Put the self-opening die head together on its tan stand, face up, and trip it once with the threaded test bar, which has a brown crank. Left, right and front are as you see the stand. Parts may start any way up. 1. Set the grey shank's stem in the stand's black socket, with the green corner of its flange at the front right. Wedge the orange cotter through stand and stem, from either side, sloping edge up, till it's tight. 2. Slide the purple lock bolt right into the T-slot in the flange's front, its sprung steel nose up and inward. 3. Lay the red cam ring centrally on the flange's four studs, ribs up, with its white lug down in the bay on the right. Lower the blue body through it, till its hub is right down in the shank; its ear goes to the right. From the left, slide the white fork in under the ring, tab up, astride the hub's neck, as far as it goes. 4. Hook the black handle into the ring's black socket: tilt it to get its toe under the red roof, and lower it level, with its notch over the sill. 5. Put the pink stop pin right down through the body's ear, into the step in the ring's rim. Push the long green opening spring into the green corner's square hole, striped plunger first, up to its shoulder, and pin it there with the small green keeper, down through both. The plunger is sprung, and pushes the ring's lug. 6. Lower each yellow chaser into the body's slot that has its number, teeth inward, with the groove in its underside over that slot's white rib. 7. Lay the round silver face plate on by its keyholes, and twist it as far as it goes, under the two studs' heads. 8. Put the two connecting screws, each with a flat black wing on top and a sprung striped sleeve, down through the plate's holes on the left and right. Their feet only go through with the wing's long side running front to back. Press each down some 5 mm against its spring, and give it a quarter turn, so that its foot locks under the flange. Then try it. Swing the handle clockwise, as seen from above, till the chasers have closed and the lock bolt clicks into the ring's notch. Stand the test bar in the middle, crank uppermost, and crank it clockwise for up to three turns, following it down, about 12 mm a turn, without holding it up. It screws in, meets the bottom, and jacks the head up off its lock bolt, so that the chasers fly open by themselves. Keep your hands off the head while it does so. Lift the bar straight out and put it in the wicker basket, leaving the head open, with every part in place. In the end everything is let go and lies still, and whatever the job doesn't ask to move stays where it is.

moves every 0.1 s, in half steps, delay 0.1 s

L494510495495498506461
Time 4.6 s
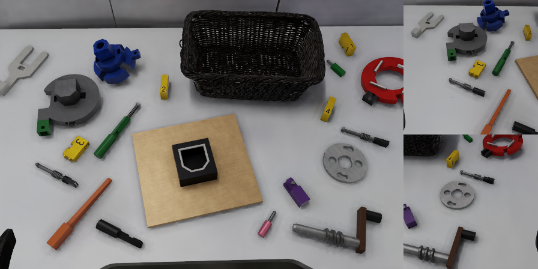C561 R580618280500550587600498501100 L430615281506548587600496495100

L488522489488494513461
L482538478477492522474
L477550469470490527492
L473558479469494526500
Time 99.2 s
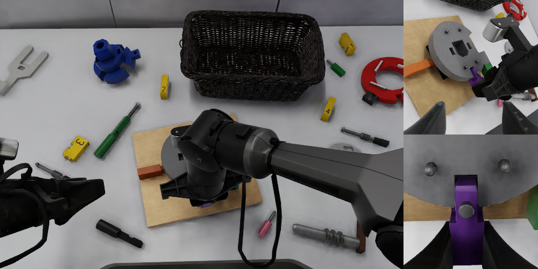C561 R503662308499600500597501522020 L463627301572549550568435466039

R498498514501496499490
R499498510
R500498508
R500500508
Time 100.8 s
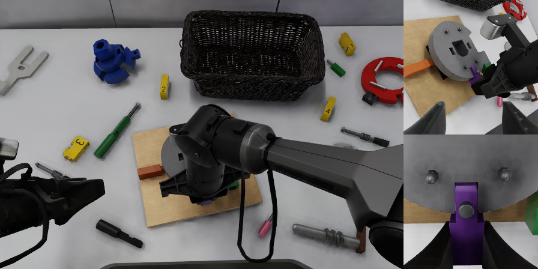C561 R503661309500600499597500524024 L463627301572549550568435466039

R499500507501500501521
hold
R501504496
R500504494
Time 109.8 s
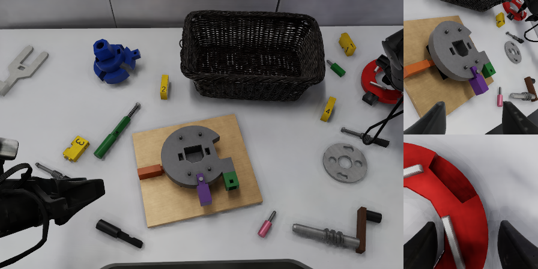C561 R614669372547586519558486420045 L463627301572549550568435466039

hold
R500500500500500500460
R500500500500500500460
R500500500500500500469
R499502499500500500470
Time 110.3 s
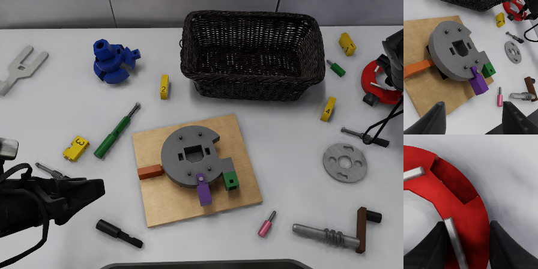C561 R614668372547586519558487420031 L463627301572549550568435466039

R499502499500500500470
hold
R501496496
R503490494497500500490
R503486494
R501480496
R503476497
R503472497
R499456499
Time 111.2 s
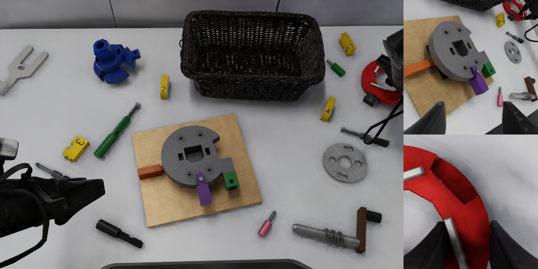C561 R614668372546587519559486420031 L463627301572549550568435466039

R496440502503500500490
R471416509508498500490
R446392518516494501490
R413376521523492504490
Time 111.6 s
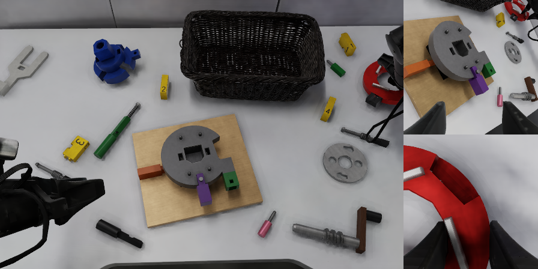C561 R613663370547587517559483421031 L463627301572549550568435466039

R389370524529490507490
R378370516529490510490
R376374509529490510490
R377376496527490511490
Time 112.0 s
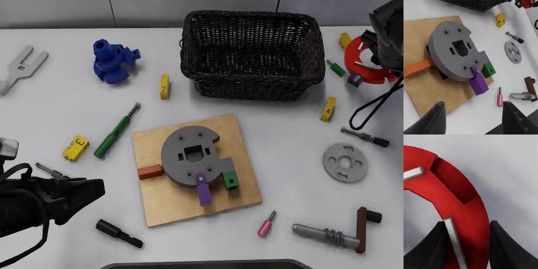C561 R594647373542586529565493425031 L463627301572549550568435466039

R378378489526490513490
R393392484523490513490
R405408479520492513490
R417418479518492513490
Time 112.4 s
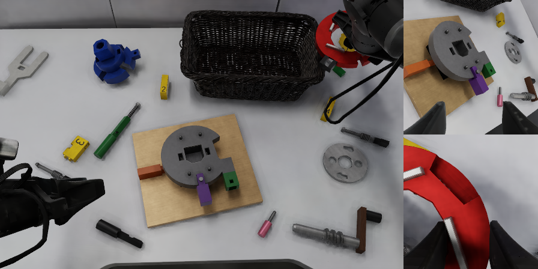C561 R577634371536585540571503429030 L463627301572549550568435466039

R440436483515496511490
R438444479512494511490
R431446475511492512490
R419444467511490512490
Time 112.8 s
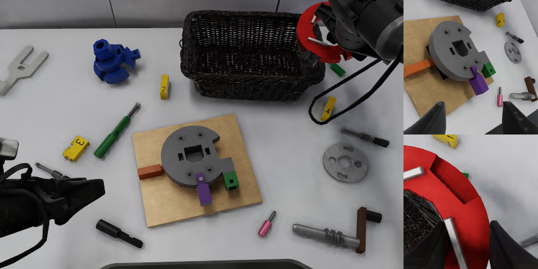C561 R565628368530584544574508433030 L463627301572549550568435466039

R433452472509492511490
R433460469508492510490
R429466465505492510490
R421470459503490511490
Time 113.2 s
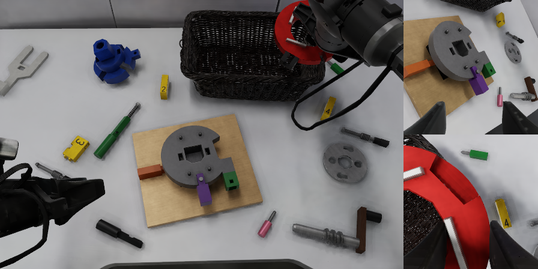C561 R556625364526585546577510437030 L463627301572549550568435466039

R433470467505492510490
R436478464503490511490
R434484459502490510490
R424488453500488508490
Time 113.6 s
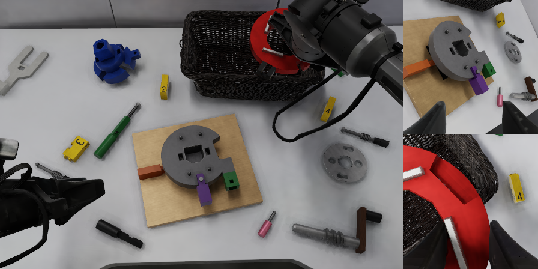C561 R545625358521586546580511442030 L463627301572549550568435466039

R437486462500490508490
R439494461499490507490
R440502456497490506490
R435508450496490504490
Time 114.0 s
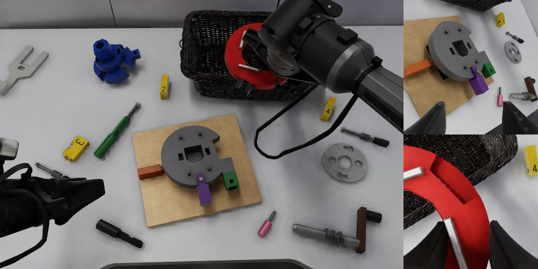C561 R535628352517588545584511447030 L463627301572549550568435466039

R446504459496492504490
R445508456494492503490
R445516453493490502490
R440524444492488500490
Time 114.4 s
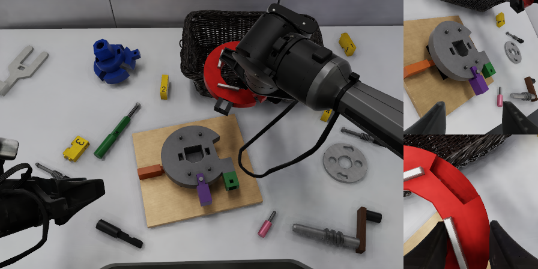C561 R526631345515589542587508452030 L463627301572549550568435466039

R451518453493490502490
R452520451493492502490
R452520446492492500490
R450522442493490499490
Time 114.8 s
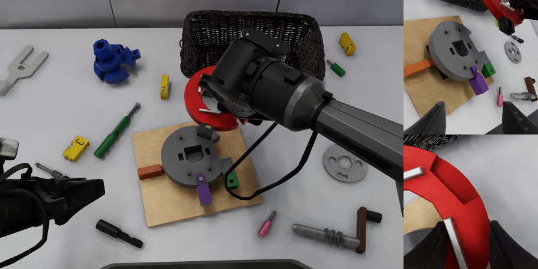C561 R517637336514591538591504458030 L463627301572549550568435466039

R450524442493490499490
R458522448494492500490
R467516456496494502490
R477506471
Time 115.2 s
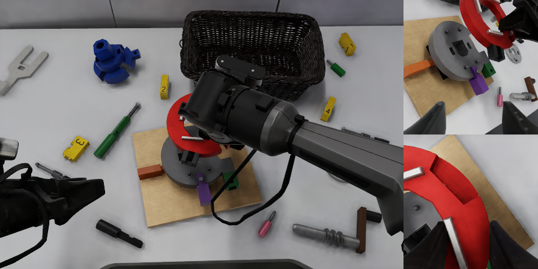C561 R512642329514592535593500463030 L463627301572549550568435466039

R481506480499498504490
R482508487499498504490
R484510488
R484508488
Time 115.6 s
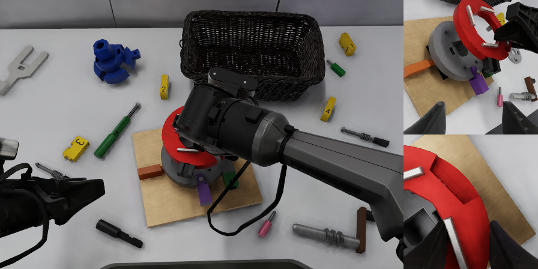C561 R511644327515593534593498464030 L463627301572549550568435466039

R487506491
R488506495503498506490
R489506498503498506490
R490508499
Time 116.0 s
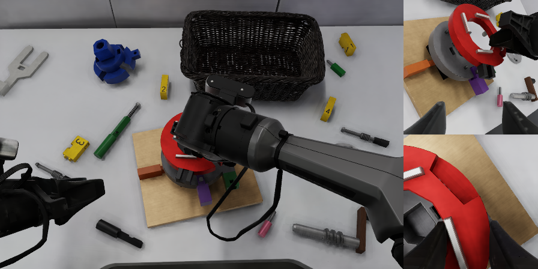C561 R510648325514593533594498465030 L463627301572549550568435466039

R492502500
R492494500
R492490500
R493488502
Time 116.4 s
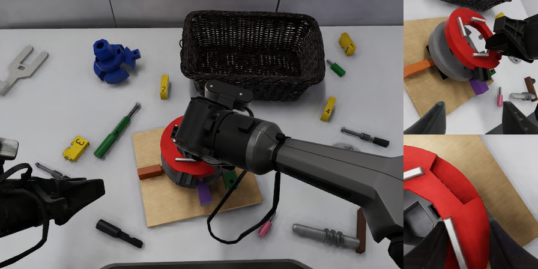C561 R510649325514593533594499465030 L463627301572549550568435466039

R493488502
R492488500
R493488499
R494488500
R493488502
R493486502
R492486500
R492486500
R492486500
R493486502
R492486500
R493488502
R493488502
R493488502
R493488502
R493488502
R494488500
R496488502
R499490501
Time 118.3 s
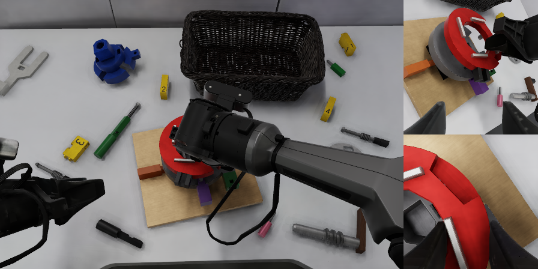C561 R509649325513593534594499465030 L463627301572549550568435466039

R499492501
R499492501
R499492501
R499492501
R499492501
R499492501
R499494501
hold
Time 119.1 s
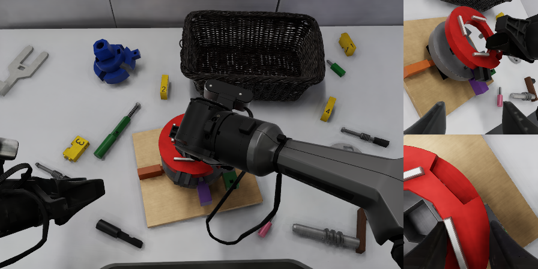C561 R509648325513593535594500465030 L463627301572549550568435466039

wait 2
R499500501
R499504504
R499508504501500501490
R499512504
R500516503
R503522500
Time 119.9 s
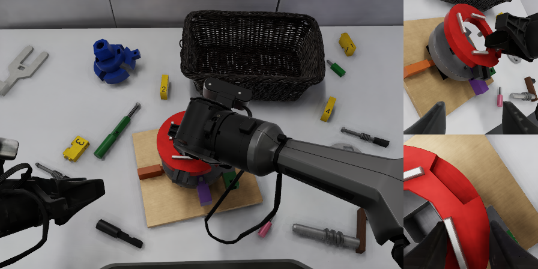C561 R508648326511593536594503465030 L463627301572549550568435466039

R506528500
R507530498
R507532498
R507534498
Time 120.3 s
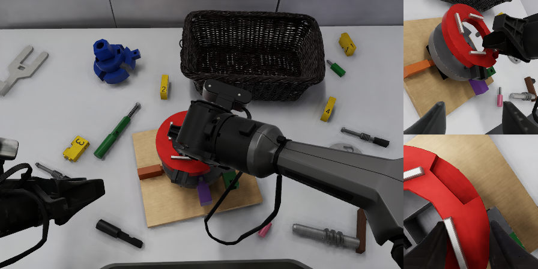C561 R508650326510592537594504466030 L463627301572549550568435466039

R507530498
R507524498
R507520498
R507518498
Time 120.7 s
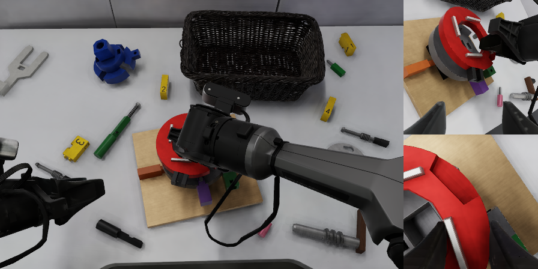C561 R508651326510592537594504466030 L463627301572549550568435466039

R507518498
R507518498
R508518497
R507516498
R506510500
R503506500
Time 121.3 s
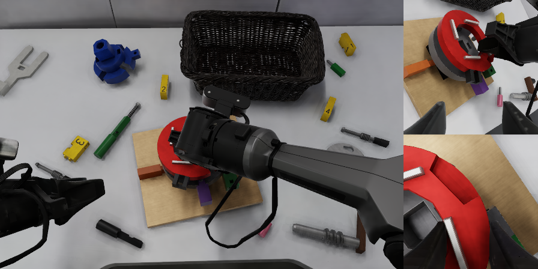C561 R508653326511593536594502466030 L463627301572549550568435466039

R503504500
R503504500
R503504500
R503504500
R501504499
R501504499
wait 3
R503506500
R503512500
R503512500
R501514501
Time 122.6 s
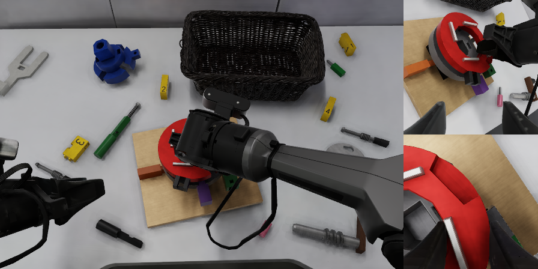C561 R508654326511593536594501466030 L463627301572549550568435466039

R503516503
R503512503
R504508501
R504506501
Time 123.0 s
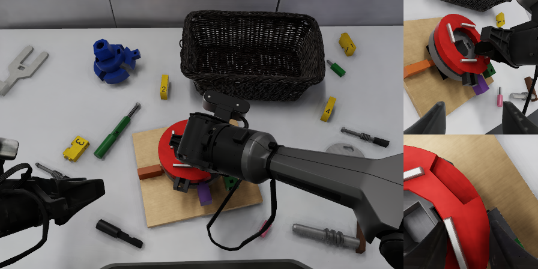C561 R508655326511593536594502466030 L463627301572549550568435466039

R503508500
R503506500
R503506500
R506508500
R504506498
R503506500
R504508498
R504508498
R503506500
R504506498
R504506498
R510502498499504499490
R515498495
R515498495
R514498496
R511498497
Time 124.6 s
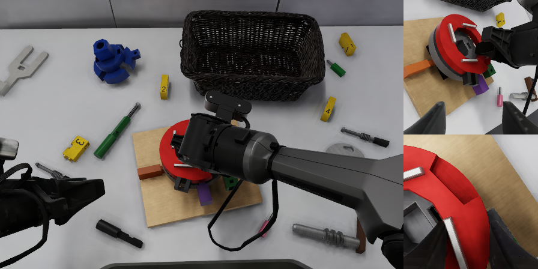C561 R509655326511593536594502465030 L463627301572549550568435466039

R510498498
R510498498
R508498497
R508498497
R510498498
R510498498
R508498497
R507498498
R507498498
R508498497
R507498498500502497527 L490502523497494506510
R507498498500502497527 L478506545495488512510
R507498498499502499523 L468506568497480516506
R507502495499502499505 L460510580495476517500
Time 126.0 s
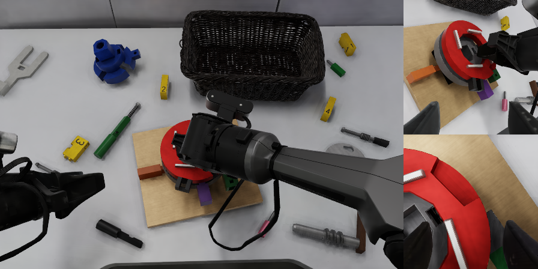C561 R509655326511592537594503465056 L460627308565553554573438471048

R507502495 L458512586494474519500
R507504495 L469508561495482514500
R505498491 L472508561496482513500
R504490487496498496500 L471510568499480513500
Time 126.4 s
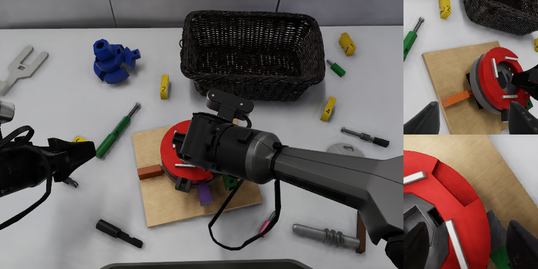C561 R509654326511592537593503464056 L455629318556559559580442482048

R502484486 L467508584501478517500
R502486489 L471506571501480514500
R506480484 L474506571502480513500
R512472481494502497500 L476510575502480513500
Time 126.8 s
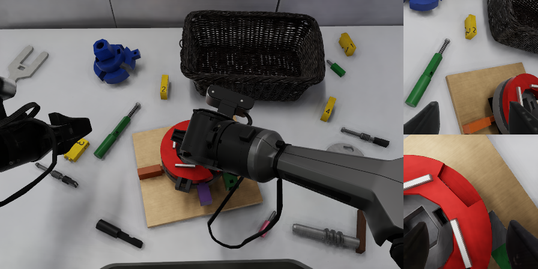C561 R509652326510592538593504465056 L451630329545562564585448490048

R513464480 L472512588504476514500
R512470481 L477508571503480511500
R531474496496504499500 L480510570505480512500
R551476509496508502500 L483514576506480514500
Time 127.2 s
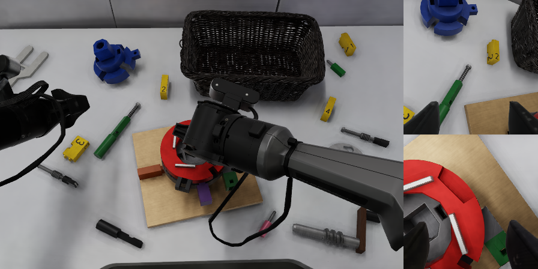C561 R510646325509592538593505464056 L447632341534564569589454500048

R567476518497510503500 L483516587508478515500
R560486514496510502500 L485512570508482512500
R564492512496510502500 L489516571508482512500
R571492511497510503500 L494522575509482514500
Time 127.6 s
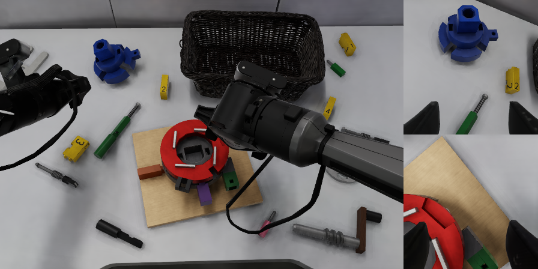C561 R519641330509592539590509458056 L445636352522564574591460508048

R581490514497512503500 L496526585512480516500
R563494511497510503500 L495518565511484512500
R564494507497510503500 L499518561512486511500
R571494505499510504500 L505522563513486509500
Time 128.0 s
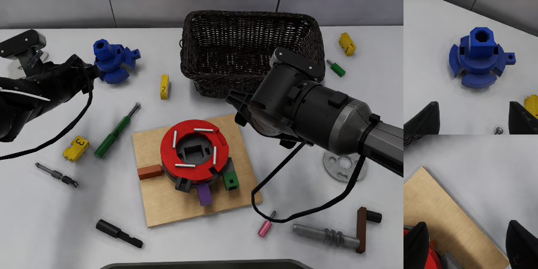C561 R532637334509591540586513451056 L445641364509562578593466516048

R581492506499512504500 L509528570516484512500
R564496504499510501500 L509520556513488509500
R564496498500510503500 L510514549513492509500
R571496496500510503500 L511512545515492508500
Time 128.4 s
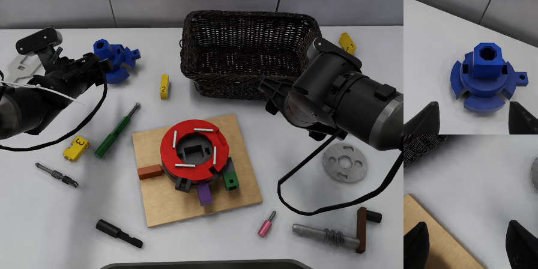C561 R542634336510590542583516446056 L446646372502559581593470519048

R582492496502512504500 L514516547517490508500
R563496495500510503500 L513512536514492505500
R563498490500510503500 L514508532514494505500
R569498487501512501500 L514504529514496505500
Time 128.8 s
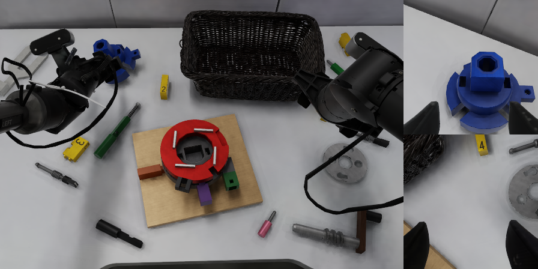C561 R554632336511589544579520441056 L447650377496554584593471523048

R577496486503512503500 L517504529513498506500
R555500487500508503500 L512500522510498504500
R546502485500506503500 L509496514509500502500
R542504484499506501500 L505492510506500503500
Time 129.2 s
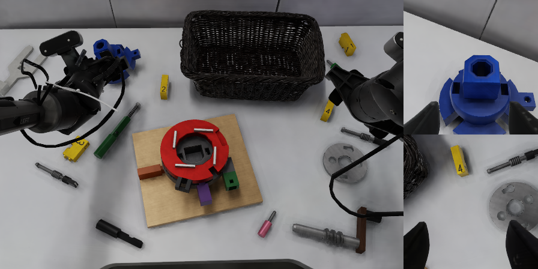C561 R565629335513587547574523437056 L449652380494551586593472523048

R542504484499508501500 L505492507
R536504484499506501500 L505492507
R523506486 L505494507
R518508486499502501500 L505494507
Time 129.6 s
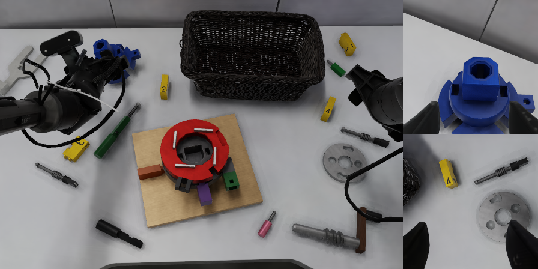C561 R571628334514586548571525434056 L449652380494550586593472523048

R515508486 L505494507
R516510488497502500500 L504494504
R516508488497502500500 L504494504
R516510488497504500500 L504494504
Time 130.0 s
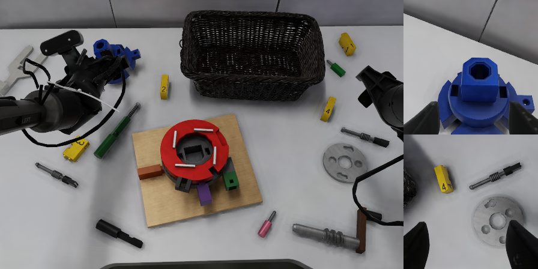C561 R574628333515586549570526433056 L449652380494550586593472523048

R514508488 L503494506
R509510490 L503494506
R505510491 L503494506
R501512493 L503494506
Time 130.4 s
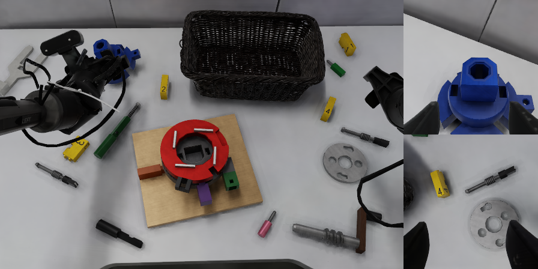C561 R576627333516585549569526432056 L449652380494550586593472523048

R500512492 L503494506
R498512493 L502494504
R498512493 L501496501
R498510493
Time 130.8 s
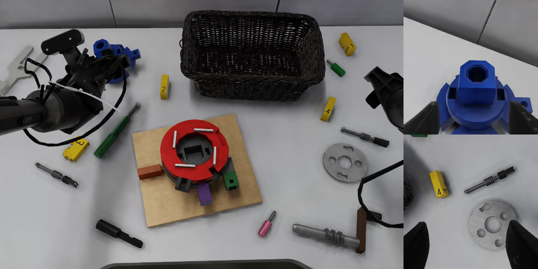C561 R576627333516585549569526432056 L449651381494549587594473522048

R498512493
R498510493
R498510493
R498510493
R498512493
R498512493
R500510494 L497512521
R500508494 L495522541
R500508494 L495520538
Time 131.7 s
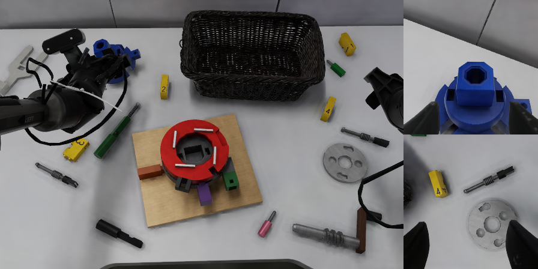C561 R576628332516586549569526432056 L450652383494549587594473522048

R500510494 L495520536
R500508494 L495520533497502500500
R497508494 L497520533
R497508494 L496518526
